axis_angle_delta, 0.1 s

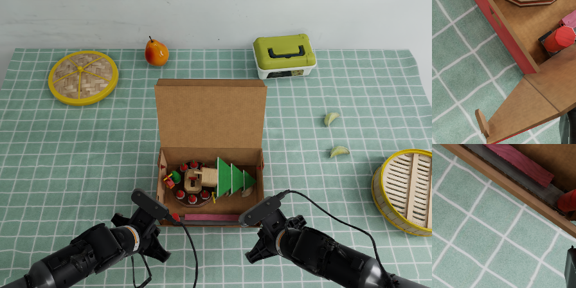R 176 -114 91, 33 22 -92, 56 -83 1, 0. L 181 134 89, 33 -24 -92, -59 -81 0, 0. Camera 0 -3 851, 47 0 -88, 0 -100 0

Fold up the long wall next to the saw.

right position: 2.0 0.1 0.9; rotation: 0.45 -0.56 -0.70 0.6
left position: 2.1 -0.1 0.8; rotation: -0.79 0.38 -0.49 0.4
